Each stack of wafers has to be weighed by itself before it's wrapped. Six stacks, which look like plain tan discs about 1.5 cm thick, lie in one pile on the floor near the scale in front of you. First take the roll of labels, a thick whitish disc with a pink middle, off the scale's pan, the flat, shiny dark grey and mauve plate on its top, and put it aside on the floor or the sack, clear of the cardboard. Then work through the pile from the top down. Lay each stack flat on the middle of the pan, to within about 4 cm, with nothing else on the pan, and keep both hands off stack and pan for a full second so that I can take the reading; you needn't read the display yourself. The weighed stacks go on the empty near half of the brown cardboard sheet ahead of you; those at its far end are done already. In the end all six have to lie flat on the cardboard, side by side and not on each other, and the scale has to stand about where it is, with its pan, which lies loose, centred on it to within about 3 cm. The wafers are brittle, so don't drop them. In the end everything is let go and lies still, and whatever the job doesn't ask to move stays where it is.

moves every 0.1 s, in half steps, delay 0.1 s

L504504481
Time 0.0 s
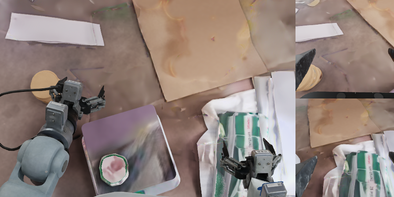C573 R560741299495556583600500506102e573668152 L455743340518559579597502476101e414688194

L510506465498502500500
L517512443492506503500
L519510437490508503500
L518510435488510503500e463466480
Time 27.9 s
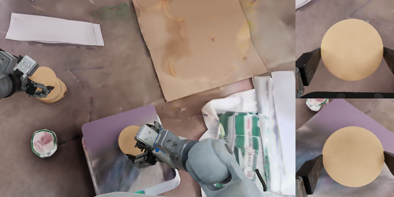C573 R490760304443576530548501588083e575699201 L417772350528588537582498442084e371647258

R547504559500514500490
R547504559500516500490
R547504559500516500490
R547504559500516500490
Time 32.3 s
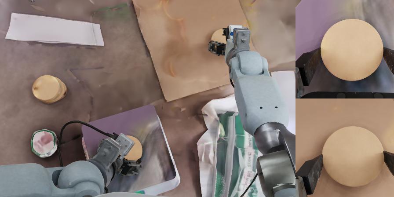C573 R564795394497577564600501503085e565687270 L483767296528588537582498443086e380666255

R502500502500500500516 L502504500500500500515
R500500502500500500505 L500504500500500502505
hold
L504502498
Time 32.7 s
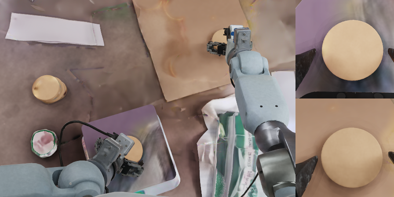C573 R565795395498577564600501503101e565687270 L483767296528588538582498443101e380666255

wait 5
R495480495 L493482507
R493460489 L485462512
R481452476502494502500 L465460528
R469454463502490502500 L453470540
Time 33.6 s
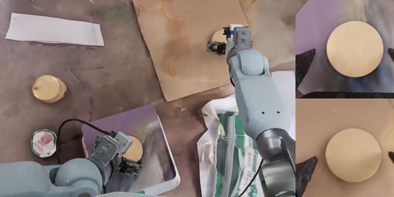C573 R563789392497577564600501504101e568691263 L481763297528589537582498442101e378662255

R462466450502488500500 L439484546
R457474447502486500500e542518434 L441490547
R457480445502484500500e549510442 L439498548
R459482443502482498500 L436500550
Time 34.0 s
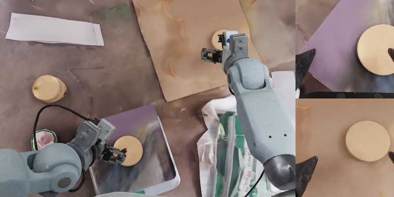C573 R556784383492577564599501511101e574696251 L471761304529589536581498442101e373653254

R455482441500482500500 L435502548
R457482441500482500500 L434502550
R459480443500482500500 L436504550
R455482441500480500500e548492464 L434506550
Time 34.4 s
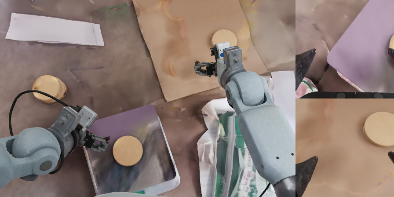C573 R548781372484577562597501523101e581697241 L459762313529589536582497442101e369646253

R457482443502480500500e553486469 L435508548
R461482442502478498500 L433510548
R455484441500478500500 L434510550
R457482441500478500500 L432510551
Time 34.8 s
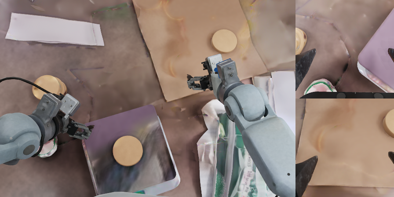C573 R539777359475576560592501538101e590694233 L446764322529589536581497442101e367641253

R457482441500478500500 L431510549
R458482441500478500500 L433512548
R457482441500478500500e543476489 L433514548
R458484439500478500500e546474494 L433514548
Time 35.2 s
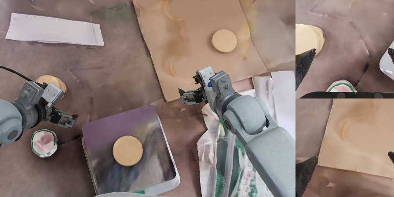C573 R531774349467576556587501550101e595692229 L436767330529589536582497442101e367640253

R458482441500476498500 L435514548
R457480443500476500500 L437514548
R457480443500478500500 L439514548
R458482441500478500500 L437514548
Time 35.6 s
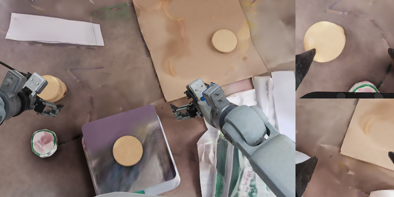C573 R523771338459576550578501563101e603688228 L424770338528589536582498442101e368641254

R456484439500478500500 L447512541
R458484441500480500500e529478505 L454510536
R456482439500480500500e529476509 L476504519
R459480443500480500500 L491500509
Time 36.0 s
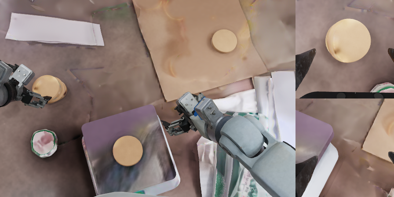C573 R515768326452576543568501574101e607685227 L414773344528589537582498443101e369642256

R459480443500480500500 L500498504
R460482440500480500500 L502498504
R458482441500482500500 L502498504
R458482441500484500500 L502498504
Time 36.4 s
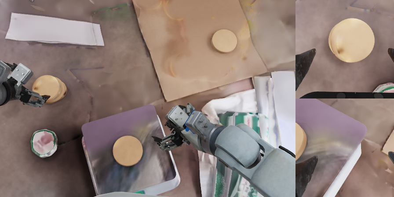C573 R506764313446576536556501583101e611682228 L414773345528589537582498443101e369643256

R458482441500486500500
R460484438500486500500e511488509
R463484444500488500500e512488513
R468484454500490500500
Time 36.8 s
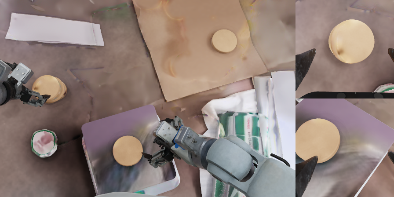C573 R499761303443576531549501587101e612681228 L414773345528589537582498443101e369643257

R473486463500492500500
R487492477
R490494481
R488496481e503494510
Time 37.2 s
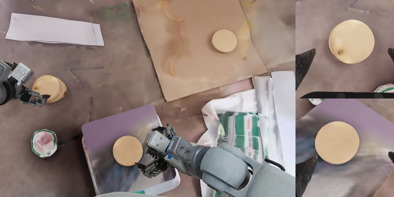C573 R494759297442576529546501589101e612680229 L414773345528589537582498443101e369643257

R485496480e506494513
R490494483
R492494487
R494496487
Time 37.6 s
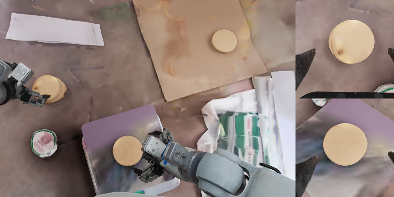C573 R492758294442576529545500589101e613680230 L414773345528589537582498443101e369643257

R492498485e505494511
R490496483e506492517
R495496491
R500498496
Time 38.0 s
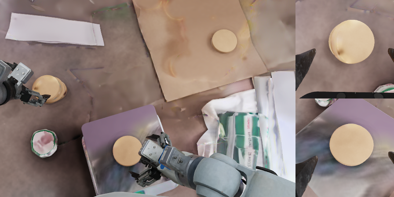C573 R490757291442576529545501589101e613679231 L414773345528589537582498443101e369643257

hold
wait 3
R493512507 L504514500
R485524512 L506528501
R481530512 L508536501
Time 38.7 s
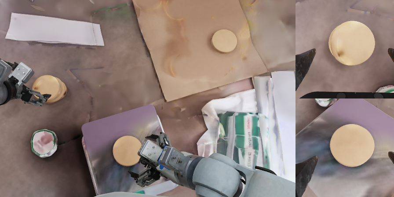C573 R489759293442576529545501589101e612680233 L415775347528588538582498443101e370645257

R481532512e481510528 L504538500
R483528510e486506532 L502534504
R487526512 L500530504
R487522508 L500526502
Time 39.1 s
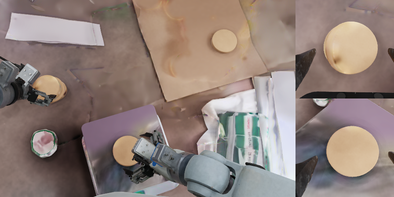C573 R485764295442576529545501589101e608682237 L417781348528588538582498443101e372649260

R489518507 L502522502
R491514505 L502516502
R493512505e495496525 L500514500
R494508503e499492528 L498510500
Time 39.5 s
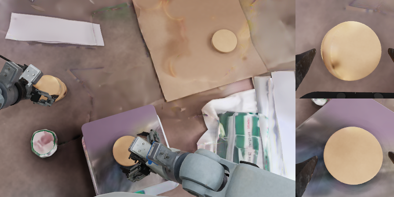C573 R483767295442576529546501589101e606683239 L417784349528588538582498443101e374652261

R500506504 L498506498
R500502500500500500467 L500502496498500500467
R500500500500500500467 L500500496498500500467
R498500500500500500476e502492518 L500500498500500500476
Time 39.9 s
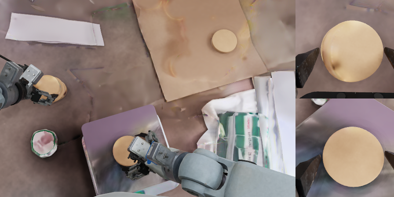C573 R483768296442576529545501589088e607682242 L417784349528589537582498443088e375652261

R500502500500500500486e503490522 L498502498500500500485
R500488500500498500486 L500488498500500500485
R502472500500500500486 L500472498500500500485
R498454502 L498456500
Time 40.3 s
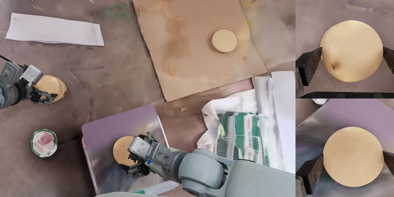C573 R484766295442577528545501589083e608680244 L417783348528589537582498443084e374651261

R496446502e515478524 L501446506
R496464502e509482525 L503464506
R496486502 L505484505
L502498502
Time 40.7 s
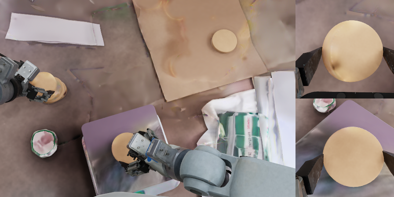C573 R483759296442576529545501589083e609678246 L417776348528589537582498442084e371647259

hold
hold
R516502512
R531502526
